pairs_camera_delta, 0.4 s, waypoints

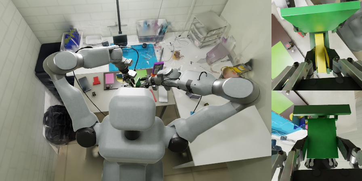R 17 -51 1098, -66 7 74, -43 77 -46, 60. L -18 -41 1147, 35 61 71, -43 78 -46, 18. Camera 1140, 1 -50 -87

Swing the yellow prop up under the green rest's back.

R: position x=+0 y=+0 z=+0 rotation rx=+0.2 ry=+0.0 rz=-0.1 grip=-41 | L: position x=-4 y=-8 z=-10 rotation rx=-7.2 ry=+12.6 rz=-7.5 grip=-18
